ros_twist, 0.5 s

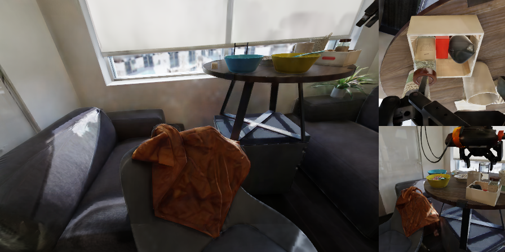R 487 -503 156, 47 1 -88, 5 100 3, 85. Camera 191 530 144, 77 -42 -49, -50 -86 -5

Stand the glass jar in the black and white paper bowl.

twist: {linear: {x: 0.021, y: -0.056, z: -0.004}, angular: {x: -0.02, y: -0.04, z: -0.02}}
gripper: {position: 0.085}
